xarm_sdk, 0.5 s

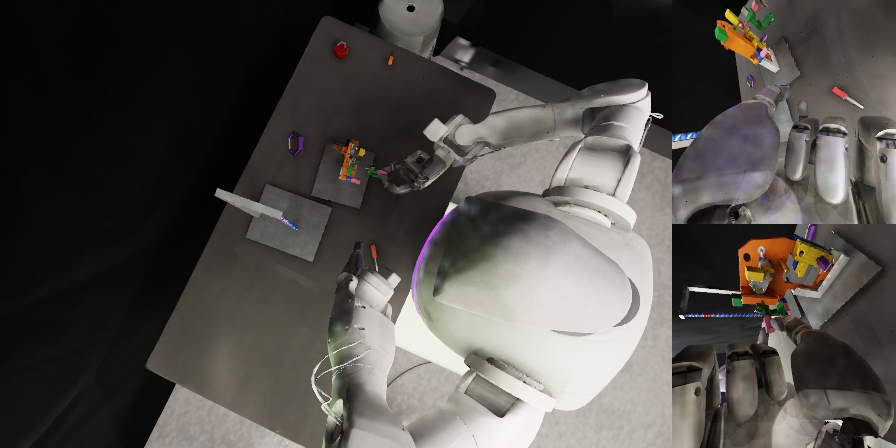R 332 -141 172, 92 36 -17, 21 -80 -56, 11, tips -47 -78 195, -45 -94 194, -29 -70 100, -9 -76 95, 8 -85 85. L 304 61 173, 7 -82 -57, -18 55 -82, 22, tips -45 81 193, -43 110 192, -23 78 97, -4 79 90, 17 85 83. Camera 347 107 1089, 4 -9 -100, -90 -44 0
right.set_servo_cartesian([331.6, -140.7, 171.9, -106.9, -54.5, -54.8])
right.set_gripper_position(97)
right.move_thumb(-47.3, -78.0, 194.9)
right.move_index(-45.5, -93.9, 194.5)
right.move_middle(-29.2, -70.3, 100.1)
right.move_ring(-9.1, -75.6, 95.2)
right.move_little(8.5, -85.0, 84.8)
left.set_servo_cartesian([303.9, 60.6, 173.1, -124.7, -6.2, -170.8])
left.set_gripper_position(192)
left.move_thumb(-44.8, 81.0, 193.0)
left.move_index(-42.5, 109.9, 192.4)
left.move_middle(-23.4, 77.7, 97.2)
left.move_ring(-3.7, 78.7, 90.5)
left.move_little(16.5, 85.3, 83.2)

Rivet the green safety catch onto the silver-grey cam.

right.set_servo_cartesian([335.6, -141.2, 171.3, -106.8, -54.6, -55.0])
right.set_gripper_position(0)
right.move_thumb(-47.4, -77.9, 194.9)
left.set_gripper_position(213)
left.move_thumb(-44.4, 81.7, 192.7)
left.move_index(-42.3, 109.3, 192.1)
left.move_middle(-23.5, 77.7, 97.1)
